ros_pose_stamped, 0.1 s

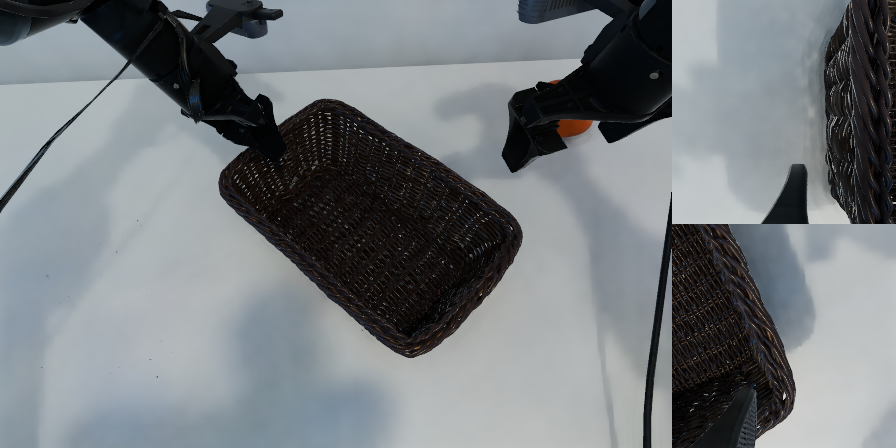R 329 -190 180, 13 14 -98, 35 -93 -9, 100. L 404 108 115, 1 -44 -90, -67 -67 32, 71. Camera 57 9 506, 51 2 -86, -1 -100 -3
right_pose: {position: {x: 0.3292, y: -0.1896, z: 0.1799}, orientation: {x: -0.980, y: -0.172, z: -0.075, w: 0.061}}
right_gripper: {position: 0.0998}
left_pose: {position: {x: 0.4042, y: 0.1084, z: 0.1149}, orientation: {x: 0.909, y: -0.349, z: 0.084, w: 0.210}}
left_gripper: {position: 0.0712}

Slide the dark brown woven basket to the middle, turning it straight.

left_pose: {position: {x: 0.4058, y: 0.0984, z: 0.0951}, orientation: {x: 0.911, y: -0.344, z: 0.089, w: 0.211}}
left_gripper: {position: 0.0696}
